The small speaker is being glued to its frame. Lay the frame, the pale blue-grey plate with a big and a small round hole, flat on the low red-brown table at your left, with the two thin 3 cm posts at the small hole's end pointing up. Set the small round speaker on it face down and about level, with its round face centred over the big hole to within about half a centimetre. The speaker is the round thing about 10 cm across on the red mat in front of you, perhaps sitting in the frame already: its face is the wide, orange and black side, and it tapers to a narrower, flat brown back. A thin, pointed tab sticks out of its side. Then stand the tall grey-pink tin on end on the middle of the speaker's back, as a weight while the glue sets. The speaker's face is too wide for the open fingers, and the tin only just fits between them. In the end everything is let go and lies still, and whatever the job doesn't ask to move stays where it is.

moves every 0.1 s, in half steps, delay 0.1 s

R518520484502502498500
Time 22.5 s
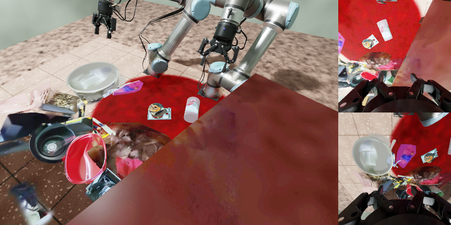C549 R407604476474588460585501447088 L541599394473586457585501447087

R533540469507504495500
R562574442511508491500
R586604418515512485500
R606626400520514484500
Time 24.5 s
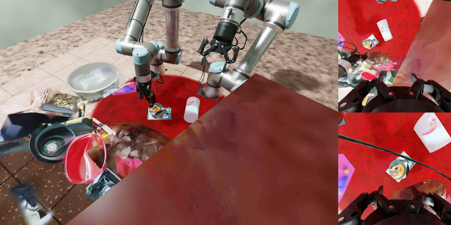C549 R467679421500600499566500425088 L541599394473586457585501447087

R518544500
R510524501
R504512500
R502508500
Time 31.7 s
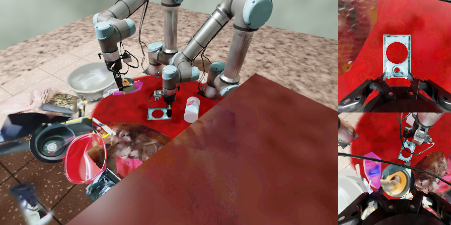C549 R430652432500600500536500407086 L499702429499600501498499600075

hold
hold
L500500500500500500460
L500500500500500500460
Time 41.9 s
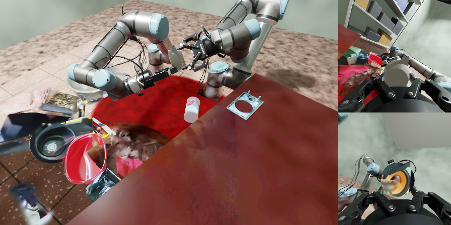C549 R510600404593466513496453412085 L506594407407534487468442575080

R447550483497496506500
R428576475495494512500
R455602484485482535500 L528488505
R485622492477472554500 L554480507
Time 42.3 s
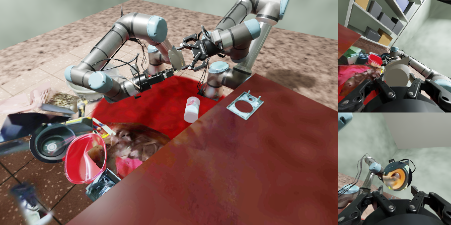C549 R505605403594468515498452412088 L506595407407535487468442575080

R522632504469464573500 L590478501501500490490
R545638510464458585500 L617480491502500480490
R563634514461454591500 L631496476505500464490
R569634515459454594500 L636510463507500452490
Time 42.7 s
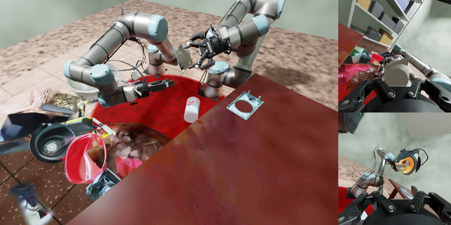C549 R506620403595496531524446420088 L515593407409538487465443575080

R571634515459454594500 L648526448510500437490
R571632515457454596500 L659538439511500423490
R571632513457454596500 L674548426515500411490
R569630513457454596500 L686554422515502403490
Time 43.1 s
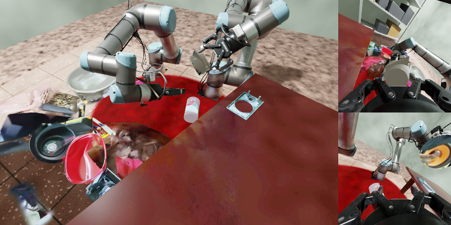C549 R516639407577542548564452440088 L534596399424564488449453572080

R569630513457454596500 L697558417518502397490
R569628511457454594500 L703558415518502393490
R569632513457454592500 L703558413518502393490
R569634515457454590500 L701554413516502395490
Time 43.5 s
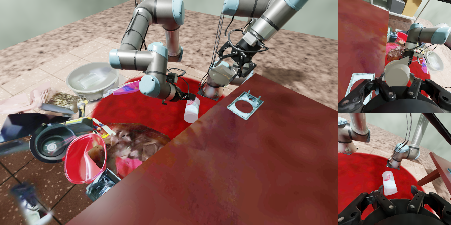C549 R524655409543575550589474463088 L557604389458590494433474569080

R556636519467464571500 L672560424513502409490
R542636524475474550500 L643566435511502425490
R528616523485486531500 L597566455507502448490
R518598522491492515500 L559566472505502468490
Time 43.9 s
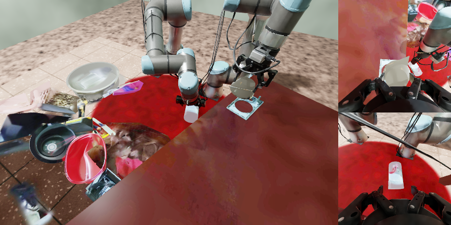C549 R530669411514589544597495477088 L576610381490599498428494569080

R510568517495496508500 L532548485504500482490
R505544511 L515534491501500492490
R503524506 L506520497
R502514502 L502512498
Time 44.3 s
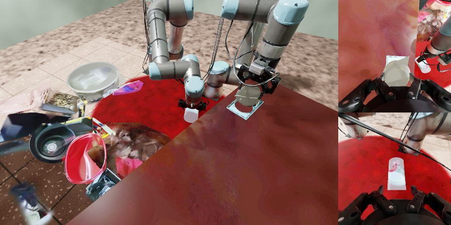C549 R531678413509590542598500480088 L581616378500600500428500569080

R502508500 L500506498
R502506500
R502504500
R502504500
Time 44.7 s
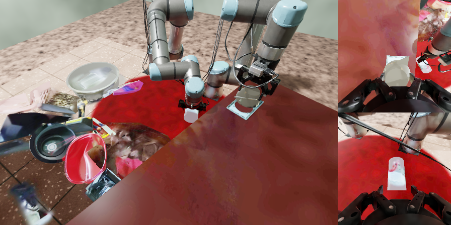C549 R531679414509591542598500480088 L581618378500600500428500569080

R500504500
R500504500
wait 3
R505524513 L502520502
R509544527 L502540504
R512566537 L502554504
R514578544 L502560502
R511582533 L502546502
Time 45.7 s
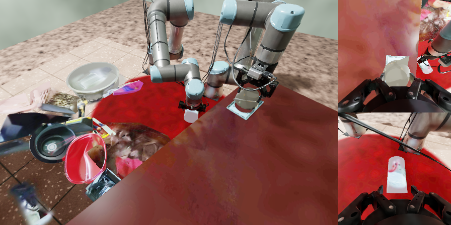C549 R532684416509590542598500480088 L581621378500600500428500569080

R508582523500502502500 L502532500
R505574511 L502518500
R502570502 L502508500
R502550500
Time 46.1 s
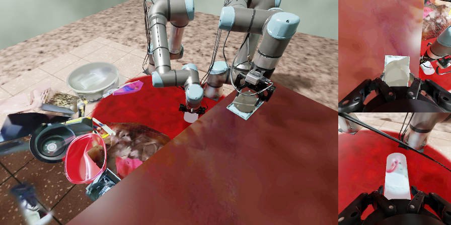C549 R533695419508591542598500479088 L581626378500600500428500569080

R500532498
R500518498
R500508500
hold
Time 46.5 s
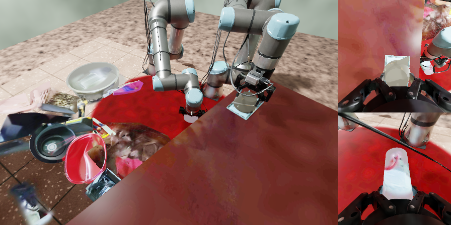C549 R533698419508591542598501479088 L581626378500600500428500569080

hold
hold
hold
R500500500498500500460 L500500500502500498514
R500498498498500500460 L500500500502500498508
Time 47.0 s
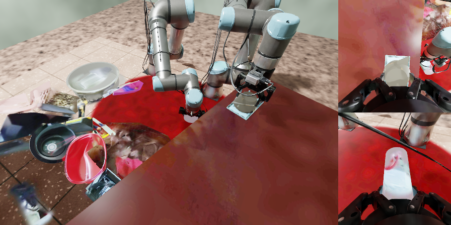C549 R533699419508590542598501479088 L582626378500600500428500569080

R500498498498500500460 L500500500502500498508
R500498498 L498500500502500500508
R500496498500500498460 L498470500500500500507
R500496498500500498460 L498440500
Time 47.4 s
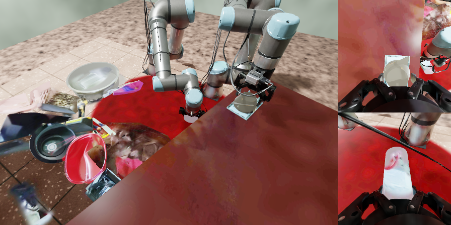C549 R533699419508591541598501479085 L582626378501600500428500569087

R500470498500500500460 L534412505500490500500
R500442500 L569396513500480500500
R507394493492496497490 L624414522500464500500
R513352485484494496490 L666438532500452500500
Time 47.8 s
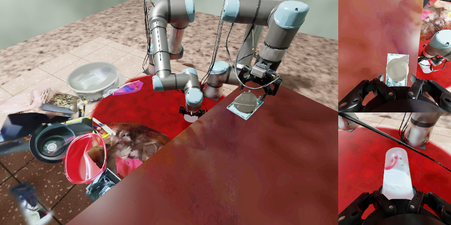C549 R533697419508590542598501479085 L585617379501600500426500567087

R531324473467486493490 L695462545500444500500
R546308462453480489490 L712478557500440500500
R557300453441476486490 L714488573500438500500
R563296446433472486490 L711494585500438500500
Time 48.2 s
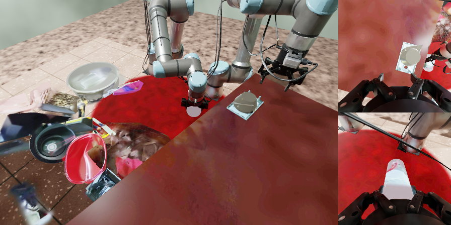C549 R536678417509594532599496484085 L607611383501600500413500549087

R568292442427470483490 L691496587500442500500
R572292441425470483490 L671498585500448500500
R572290441425468483490 L636500571500458500500
R574290441425468483490 L607500559500466500500
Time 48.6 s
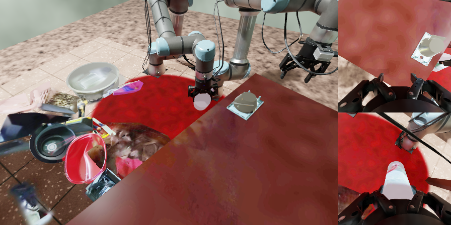C549 R544655410513599505599487498084 L630610393501600501404500527087

R574290441425468483490 L571500539500478500500
R576288441423468483490 L542500522500486500500
R576286441423468483490 L523500512500494500500
R576286441423468483490 L512500505
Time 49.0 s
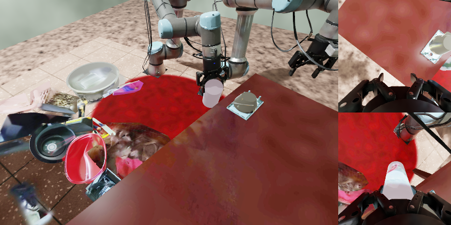C549 R553631402521595477597482516084 L640610399501600501401500516087

R574286443423468483490 L506500503
R574284443423468483490
R578286439421468482490
R583288436419468482490
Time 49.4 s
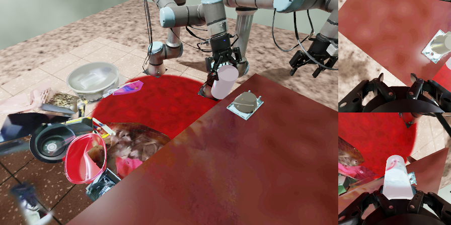C549 R563603394534580450592484537085 L642610399501600501401500515087

R594318421419468482490
R605346408419468482490
R604400402429470485490
R600442403439474486490
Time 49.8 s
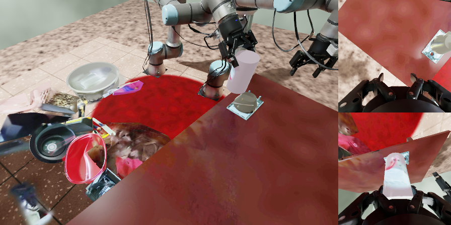C549 R573585385545560434586491551085 L642610399501600501401500515087

R573484429457482492490
R549514452473488493490
R529518475484494496490
R515514487490496499490
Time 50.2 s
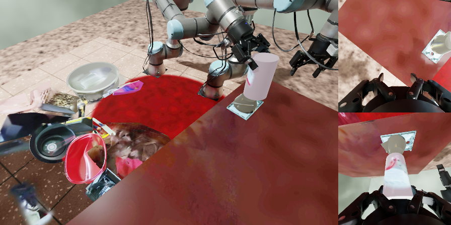C549 R582581376553544428581498559085 L642610399501600501401500515087

R509508495
R504502498
hold
hold
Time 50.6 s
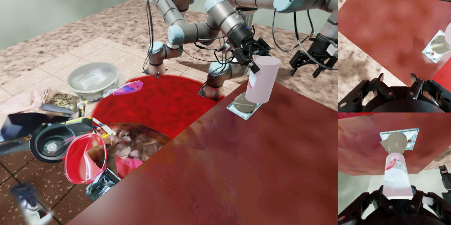C549 R584583375554542427580500560085 L642610399501600501401500515087

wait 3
R499498506510500505490
R499502510521500510490
R497504514529500515490
R496502516534500519490
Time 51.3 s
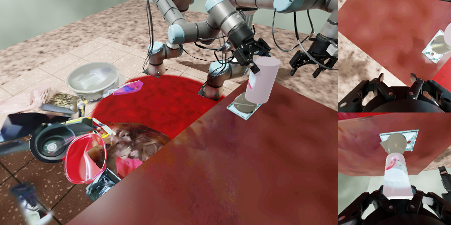C549 R584584375554546429580499560085 L642610399501600501401500515087

R497508514529500517490
R497516512521500512490
R497514508513502507490
R498514504508502505490
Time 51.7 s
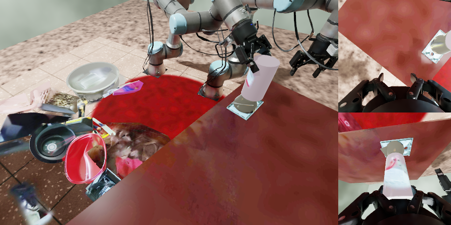C549 R584585377550558436580497560085 L642610399501600501401500515087

R498508502
R500504500
hold
hold
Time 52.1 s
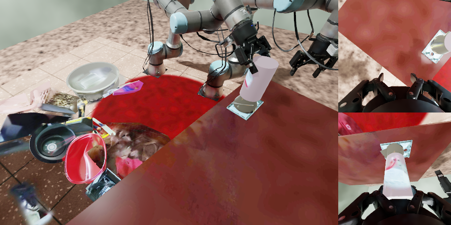C549 R583586377549559436580497559085 L642610399501600501401500515087

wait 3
R498502500
R498504500
R498506502
R498508502
R498508502
R498508502
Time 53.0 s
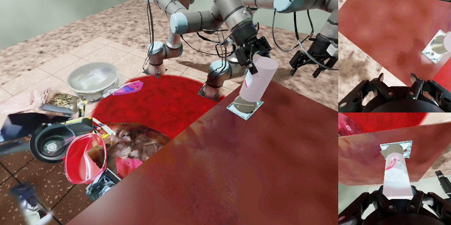C549 R584587377549560436581497559085 L642610399501600501401500515087

R498504502
R498504502
R498504502
R498504502
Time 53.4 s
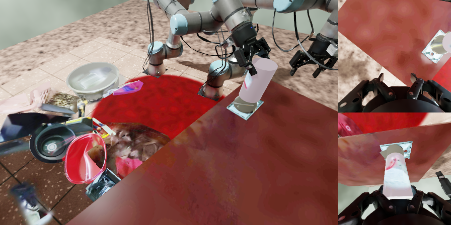C549 R583588377549560436581497559085 L642610399501600501401500515087

R498504502
R498504502
R498504502
R498502502
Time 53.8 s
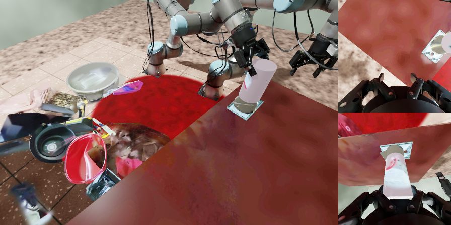C549 R583589377549560436581497559085 L642610399501600501401500515087

R498504502
R498502500
R498502500
R500500500
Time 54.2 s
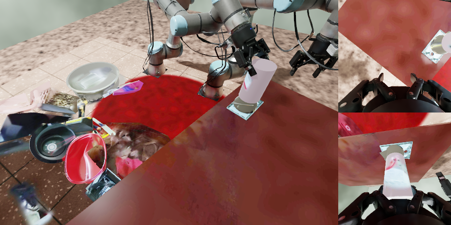C549 R583589377549559436581497559085 L642610399501600501401500515087

hold
hold
hold
R500500500500500500514
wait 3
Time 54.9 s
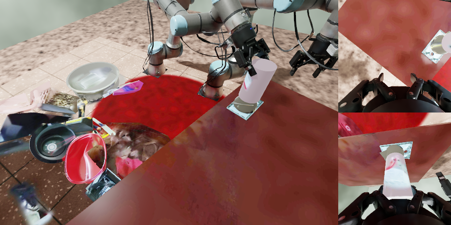C549 R583589377549560436581497559085 L642610399501600501401500515087

hold
hold
R493494507
R489486515
R482478524
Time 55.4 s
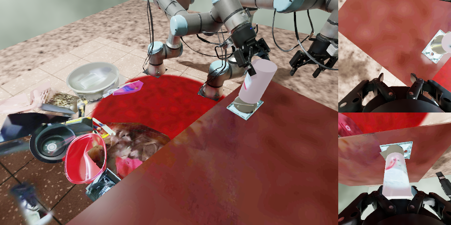C549 R583588377549559436581497559088 L642610399501600501401500515087

R475472532
R461458547
R450444561
R443436571
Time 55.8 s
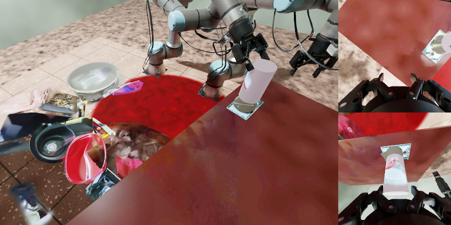C549 R581585381549559436580497559088 L642610399501600501401500515087

R441432575
R447442565
R456452556
R470468537
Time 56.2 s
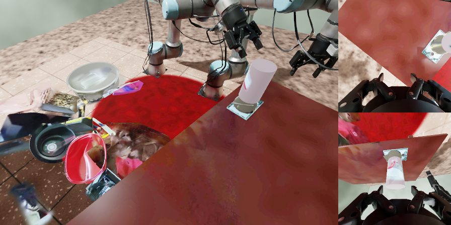C549 R574577389549559436580497559088 L642610399501600501401500515087

R480480524
R489490513
R491496507
R496498504
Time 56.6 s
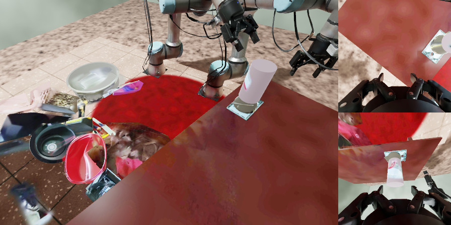C549 R572574393549559436580497559088 L642610399501600501401500515087

R496500502
hold
hold
hold
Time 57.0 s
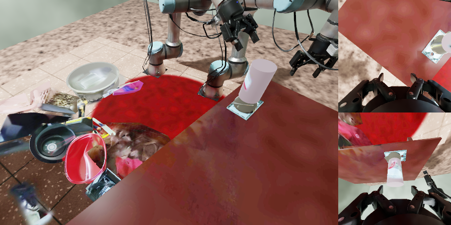C549 R572574393549559436580497559088 L642610399501600501401500515087

hold
hold
hold
hold
